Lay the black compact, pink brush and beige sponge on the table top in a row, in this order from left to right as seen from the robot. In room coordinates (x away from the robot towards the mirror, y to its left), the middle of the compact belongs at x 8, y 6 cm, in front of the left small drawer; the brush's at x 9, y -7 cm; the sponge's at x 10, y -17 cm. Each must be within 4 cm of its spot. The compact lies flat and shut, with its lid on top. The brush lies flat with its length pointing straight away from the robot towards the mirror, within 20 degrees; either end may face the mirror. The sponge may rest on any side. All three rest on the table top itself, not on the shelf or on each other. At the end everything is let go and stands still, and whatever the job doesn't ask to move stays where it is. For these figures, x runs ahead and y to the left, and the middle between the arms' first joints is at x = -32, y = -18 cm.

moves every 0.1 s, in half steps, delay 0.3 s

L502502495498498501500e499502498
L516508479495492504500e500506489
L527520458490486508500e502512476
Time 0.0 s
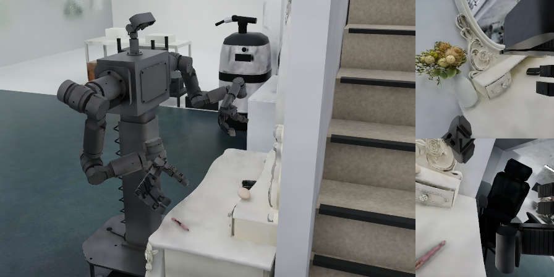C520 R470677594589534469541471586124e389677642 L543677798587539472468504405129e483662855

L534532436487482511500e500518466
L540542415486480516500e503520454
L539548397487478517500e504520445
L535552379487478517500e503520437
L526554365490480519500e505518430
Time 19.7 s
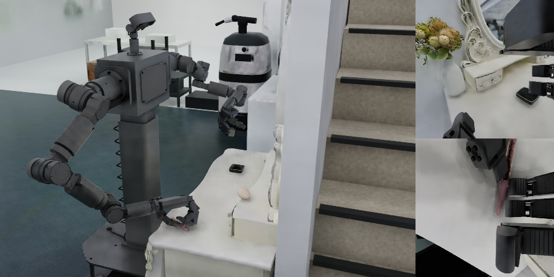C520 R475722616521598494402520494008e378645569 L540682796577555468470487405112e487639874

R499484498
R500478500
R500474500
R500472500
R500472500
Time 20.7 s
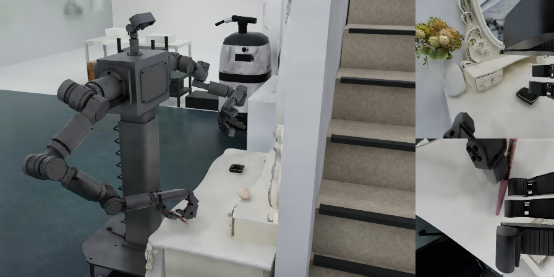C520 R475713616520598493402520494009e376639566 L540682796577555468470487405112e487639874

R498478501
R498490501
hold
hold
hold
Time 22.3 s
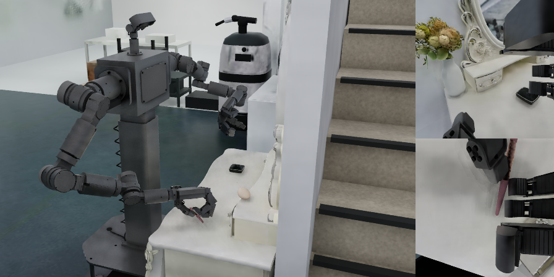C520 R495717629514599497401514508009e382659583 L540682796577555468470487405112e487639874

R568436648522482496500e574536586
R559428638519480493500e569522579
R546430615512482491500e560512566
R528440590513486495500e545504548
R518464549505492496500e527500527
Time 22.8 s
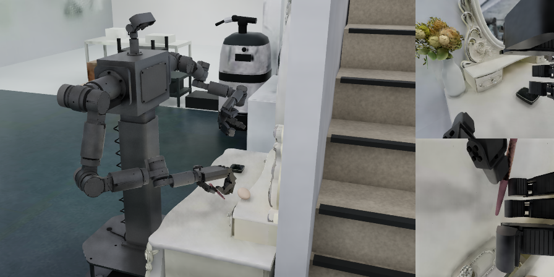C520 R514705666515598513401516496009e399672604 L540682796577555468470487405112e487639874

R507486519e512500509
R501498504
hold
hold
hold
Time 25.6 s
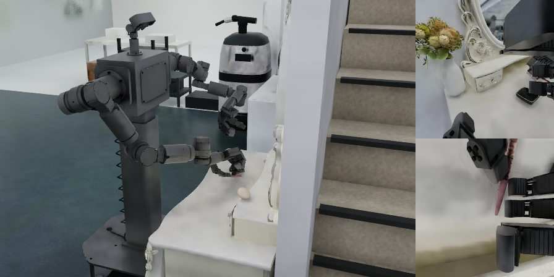C520 R529718713527595484419513443009e439656639 L540682796577555468470487406113e487639874

R501510502
R499510503
R499506503
R498502501500500500509
R500500500500500500509
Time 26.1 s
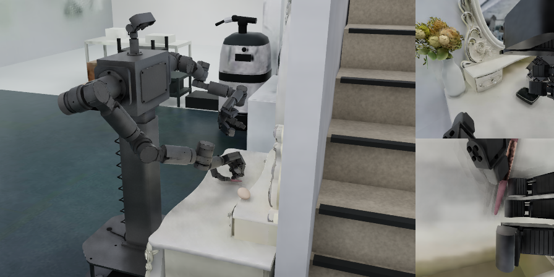C520 R528721713526595484419513444009e440655642 L540682796577555468470487406113e487639874

R500496500500500500512
R500494500500500500510
R500486500500500500519
R500478500500500500516
R501478497497500499506e506502468
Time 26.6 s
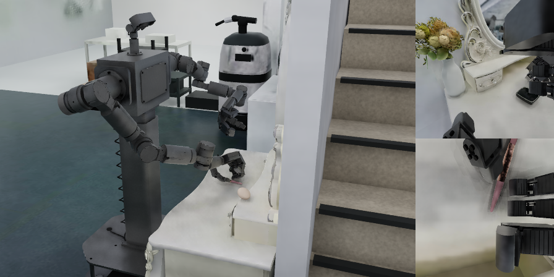C520 R528720714527595485419514443024e440655641 L540682796577555468470487406113e487639874

R499478498497500499540e509498467
R501476497499500498540
R501474497500500500532
R501474497500500500519
R503474497499500498508
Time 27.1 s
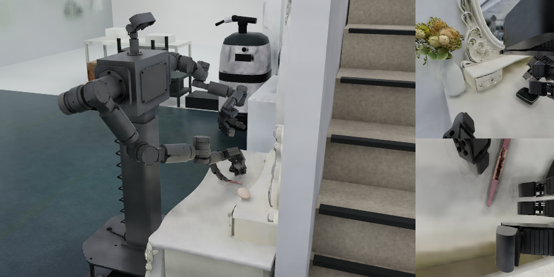C520 R528714714526595484419513443075e441656635 L540682796577555468470487406113e487639874

R501474497
R501472497
R501476497e500500489
R501490497e492508501
hold
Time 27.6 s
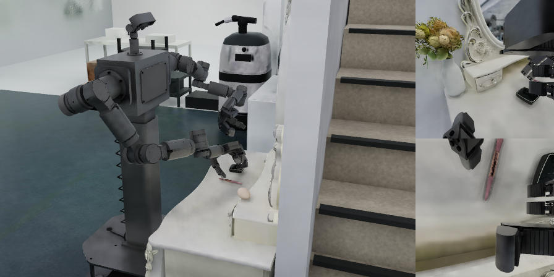C520 R528706714526595485418513443093e443654629 L540682796577555468470487406113e487639874

hold
hold
R500496500499498498500e498502501
R500490494499496496500e492508496
R500482483498496490500e483516489
R502474471497496486500e473524484
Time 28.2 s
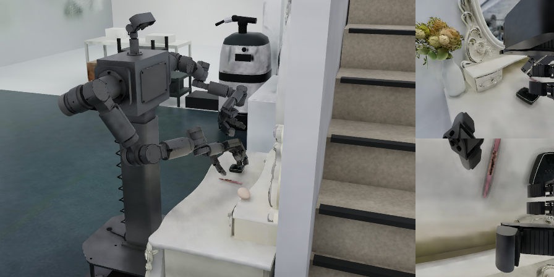C520 R528705714526595484419513443093e442655627 L540682796577555468470487406113e487639874

R505470456492498484500e466528483
R508468435488500479500e460532478
R512468410484504478500e453534477
R515468388480510480500e449534476
R516470367475516477500e447532477
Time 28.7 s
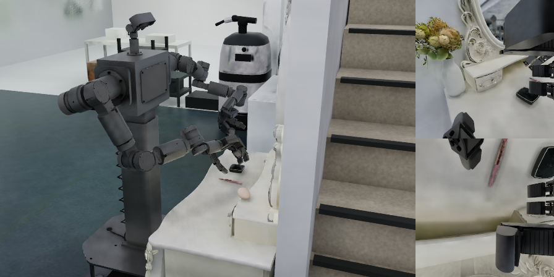C520 R530696701542588479423522440094e434661623 L540682796577555468470487406113e487639874

R511472349474520480500e444528475
R504472341472524482500e448524479
R496470342472526487500e451520482
R489472353473526491500e457516486
R486476373478524493500e464512488
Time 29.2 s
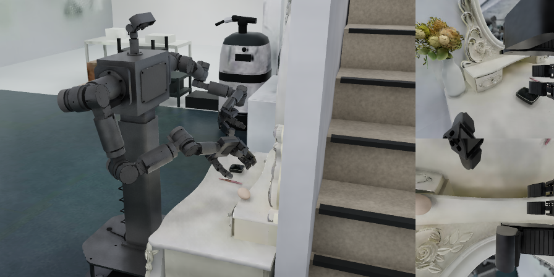C520 R533688667551573454419524447094e422668618 L540682796577555468470487406113e487639874

R484480404483520495500e471508489
R490488442490512497500e483504493
R497496480e493502498
hold
hold
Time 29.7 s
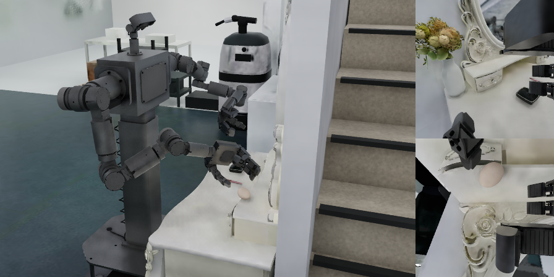C520 R530681637544560433411521460094e413671614 L540682796577555468470487406113e487639874

hold
hold
R504510494500494500478
R509520488500490500478
R510522486500490500505
R509518488500492500500
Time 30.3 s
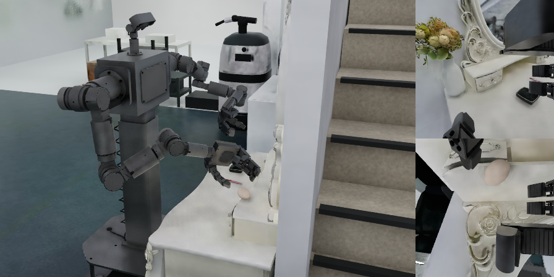C520 R530683637545560434412521458070e413670612 L540682796577555468470487406113e487639874

R506518487
R507518485
R507520485
R506518487
R505516492
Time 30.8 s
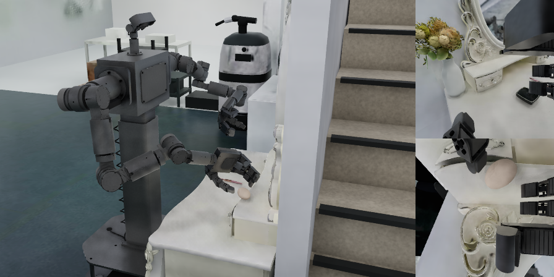C520 R533688633549559436414521453071e413667603 L540682796577555468470487406113e487639874

R505516492
R502512495500500500487
R500506500500500500487
R500506500500500500486
R500506500500500500486
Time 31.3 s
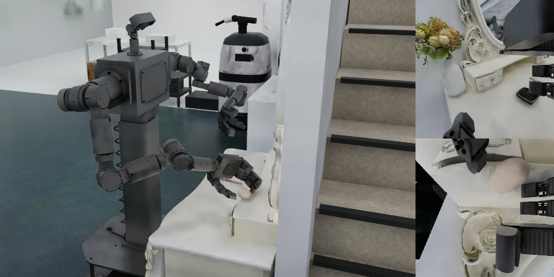C520 R534692630549559436414521454060e413666601 L540682796577555468470487406113e487639874

R500502500500500500489
R500500500500500500489
hold
hold
hold
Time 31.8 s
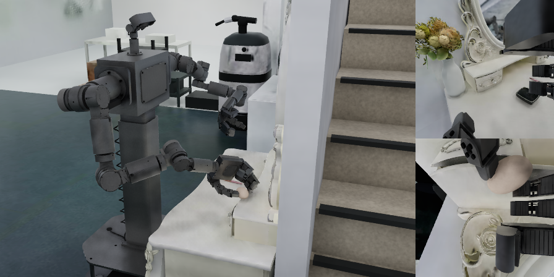C520 R534693630549559436414521454032e413666601 L540682796577555468470487406113e487639874

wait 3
R500492500
R500482500
R499476503
R498474505
R498474507
R496474508
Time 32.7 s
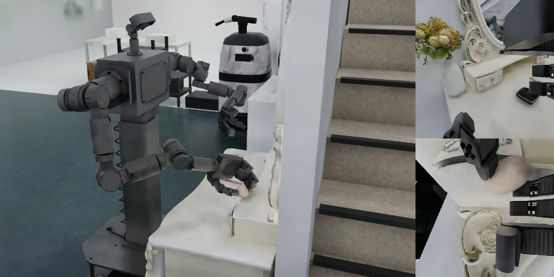C520 R534690630549559436414520453032e414666601 L540682796577555468470487406113e487639874

R496474506
R498474505
R498472507
R498482505
R500494500
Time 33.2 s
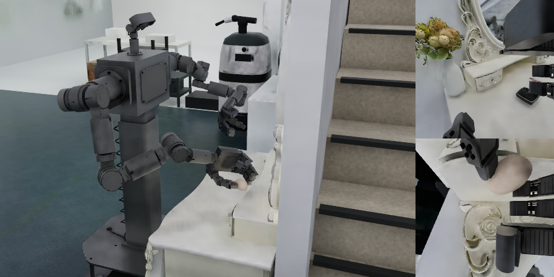C520 R533683632549559436414520453032e414666602 L540682796577555468470487406113e487639874

hold
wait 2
R500508513504502499500e494510519
R499528545513508495500e480530563
R496544578521516494500e466544606
R490544589523518494500e458540630
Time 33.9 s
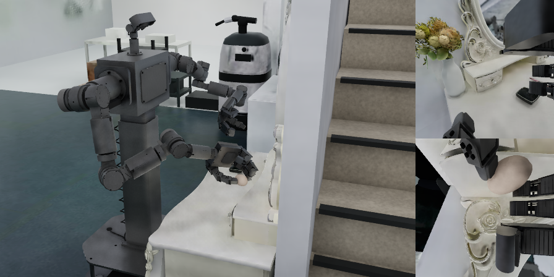C520 R533681633549560436414522454032e413668608 L540682796577555468470487406113e487639874

R487532577521518493500e457526622
R490518548513514495500e472512580
R496506518506506498500e488502532
hold
hold
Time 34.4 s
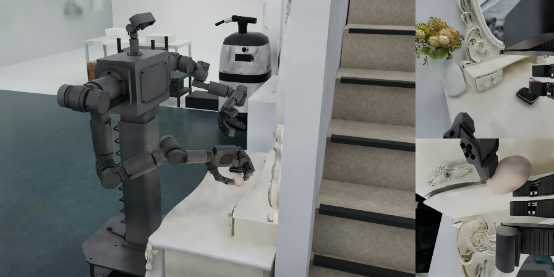C520 R531691652543567440410533472032e406675630 L540682796577555468470487406113e487639874

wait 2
R497516514503502503500e497500516
R487550552510508511500e486498562
R472580599519512518500e477490613
R461584633525514521500e472474640
R461564644524514519500e476458639
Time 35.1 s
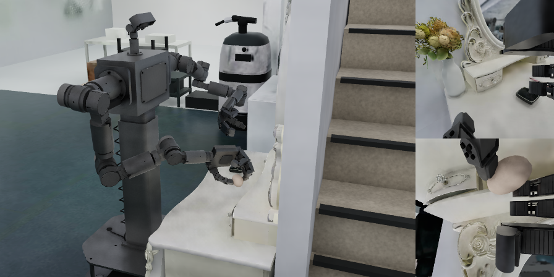C520 R529695657539572442408531477032e403674641 L540682796577555468470487406113e487639874

R471536625520510514500e488452613
R484512580512504509500e495464568
R494502532506502504500e501486525
R499500504
hold
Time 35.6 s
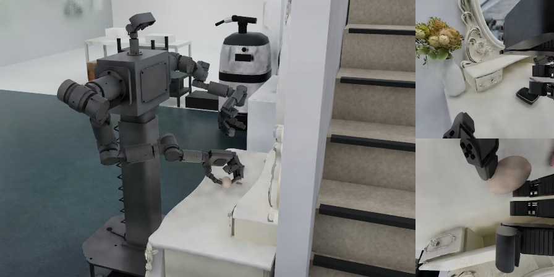C520 R521710690522586454402519490032e399667667 L540682796577555468470487406113e487639874

hold
hold
R500512500
R500524500
R500528500
R500518500
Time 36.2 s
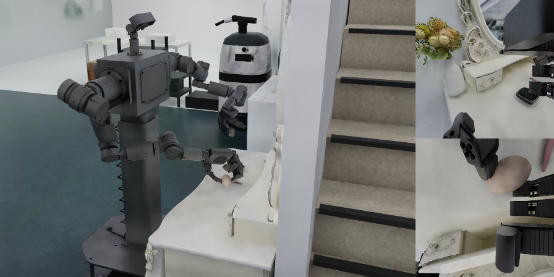C520 R521710690521587454402519491032e399666670 L540682796577555468470487406113e487639874

R500510500
R500510500
R500508500
R500504500e500506487
R500500500500500500518e500506487
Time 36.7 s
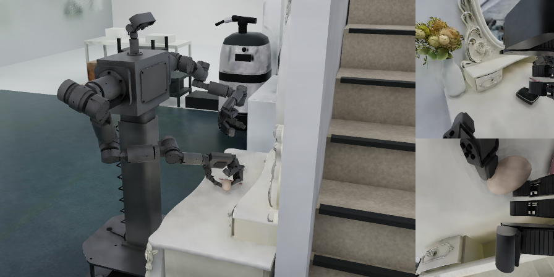C520 R521715690521587455402519491032e400667668 L540682796577555468470487406113e487639874

R501496497497498497518
R500492500499500498519
R499490498500500500513
R500482500500500500517
R500474500500500500514
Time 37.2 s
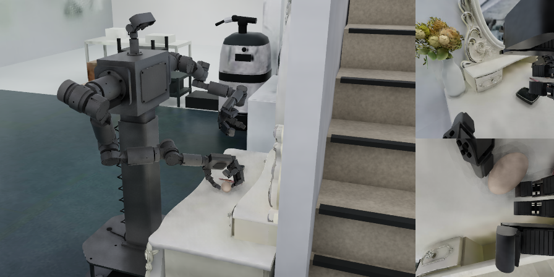C520 R521716690521586454402519491055e400668666 L540682796577555468470487406113e487639874

R498484501501500502506
R500482500500500500514
R500476500500500500513
R500474500500500500505
R500472500e501506491
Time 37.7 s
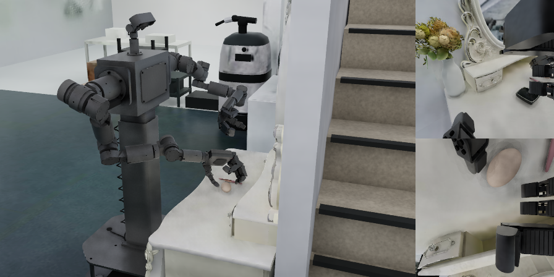C520 R520711690521586454402519491079e399668667 L540682796577555468470487406113e487639874

R500482500e502508487
R501480497
R500474500
R500474500
R500474500
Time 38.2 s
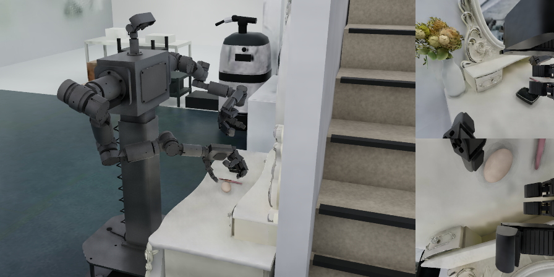C520 R521703690521586454402519491083e399668666 L540682796577555468470487406113e487639874

R500480500e507508483
R500492500e506510481
R501498496
hold
hold
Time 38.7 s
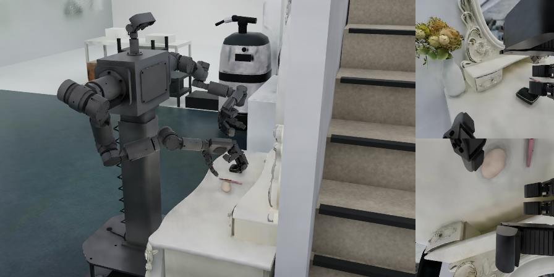C520 R521698690521587455402520492083e400668666 L540682796577555468470487406113e487639874

hold
R497502492e497502497
R489506474498502501500e488510483
R474508452498504501500e477520466
R464506430496504501500e466526448
R455502416496504501500e459530434
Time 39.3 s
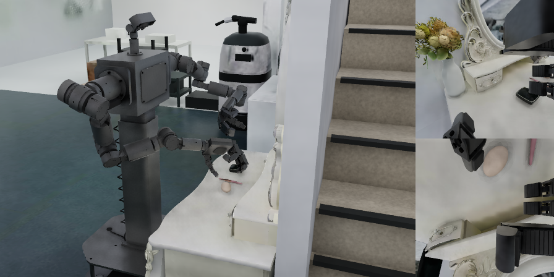C520 R520698688521586454402519492083e398670662 L540682796577555468470487406113e487639874

R446494409496504499500e452528420
R441486407e450524410
R438476410e450516403
R437468419e453508400
R440462428502498499500e456500401
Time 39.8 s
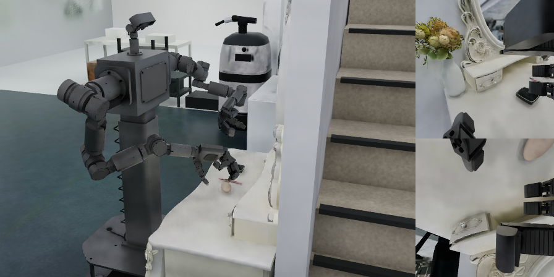C520 R507697665519585451402519495083e388676644 L540682796577555468470487406113e487639874

R443460438502496499500e462492407
R450460450502494499500e468488418
R459464462e477486432
R469474473501496502500e485488448
R481486483e494492470
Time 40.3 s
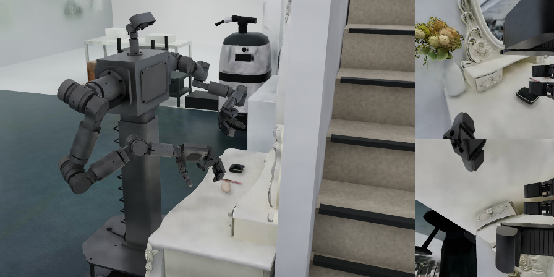C520 R492687646521586453402520493083e377677621 L540682796577555468470487406113e487639874

R494494496e497496491
hold
hold
hold
hold
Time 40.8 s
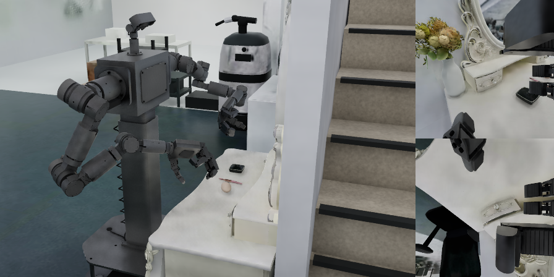C520 R487683643521586454402519491083e375675612 L540682796577555468470487406113e487639874

hold
hold
hold
hold
hold
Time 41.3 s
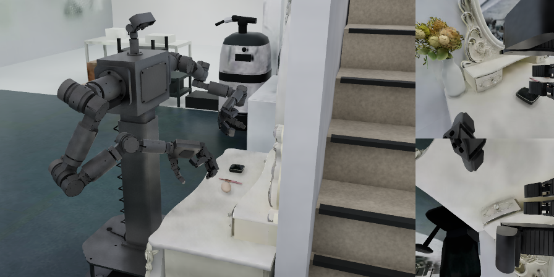C520 R487683643521586454402519491083e375675612 L540682796577555468470487406113e487639874

hold
hold
hold
hold
hold
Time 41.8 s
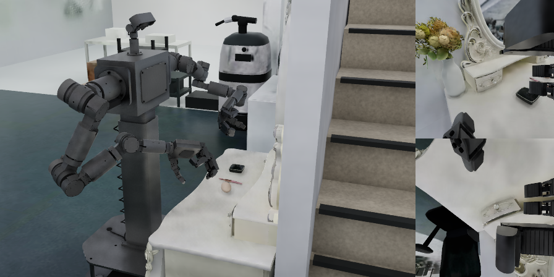C520 R487683643521586454402519491083e375675612 L540682796577555468470487406113e487639874

done
